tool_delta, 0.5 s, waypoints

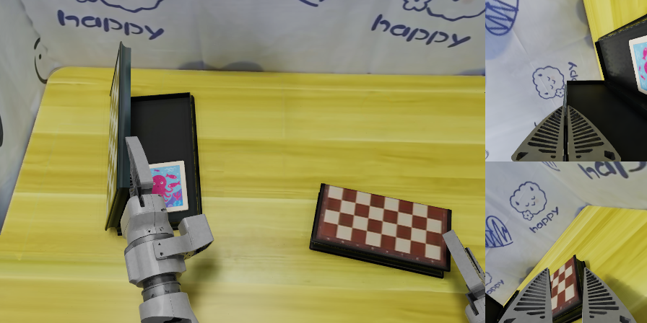R 371 788 292, -11 30 95, 63 76 -16, 60. L -188 695 441, -28 -7 96, -36 93 -3, 3. Camera 861, 0 86 51, 100 0 0

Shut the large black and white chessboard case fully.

R500499500500500499499 L504500498500500501497
